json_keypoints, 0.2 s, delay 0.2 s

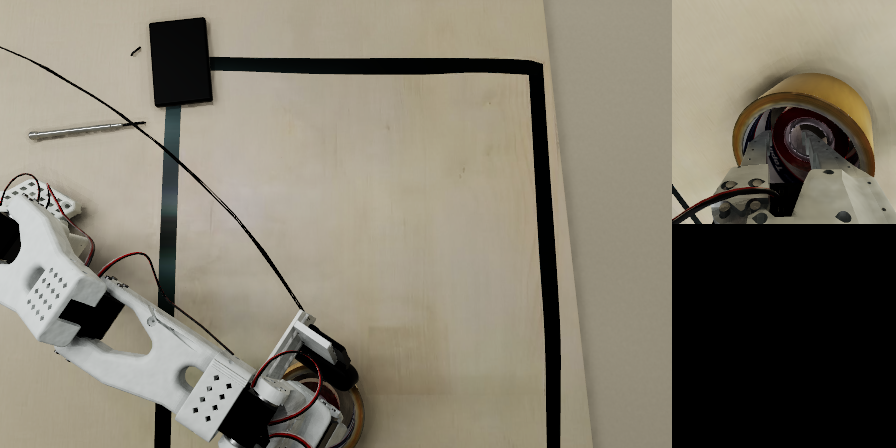R 280 -176 30, 28 -18 -94, -80 50 -33, 22. Camera 289 -68 559, 0 14 -99, 100 0 0
{"arm": {"points": [246.0, -155.4, 143.2, 296.4, -186.9, 36.9, 263.2, -166.1, 23.1]}}

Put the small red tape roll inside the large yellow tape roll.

{"arm": {"points": [245.9, -155.5, 158.0, 293.3, -185.1, 49.9, 260.3, -164.5, 37.5]}}
